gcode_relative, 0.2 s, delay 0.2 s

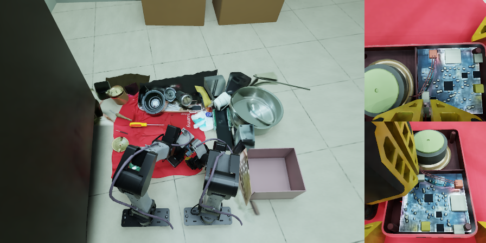R 287 -83 18, 58 57 -58, 69 -72 -2, 69. L 310 -32 23, 35 -39 -85, -74 -67 1, 4. Camera -152 -36 997, 54 0 -84, -2 -100 -2

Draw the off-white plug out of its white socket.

T1 G91 G1 X0.0 Y0.0 Z0.0 A0.0 B0.0 C0.0 S58.0
T2 G91 G1 X-0.8 Y0.1 Z0.2 A0.0 B-0.5 C-0.2 S0.0
